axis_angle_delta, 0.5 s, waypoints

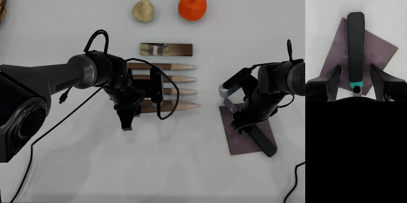R 300 -201 21, -7 5 -100, -60 79 8, 52. L 313 79 56, 4 -19 -98, 100 5 3, 17. Camera -12 14 861, 40 3 -92, 3 -100 -1

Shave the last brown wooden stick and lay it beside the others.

right position: -0.3 0.0 1.4; rotation: -0.46 0.35 0.81 0.7; gripper: 5.3
left position: 0.0 0.5 -4.2; rotation: 0.64 -0.35 -0.68 6.8; gripper: 0.0
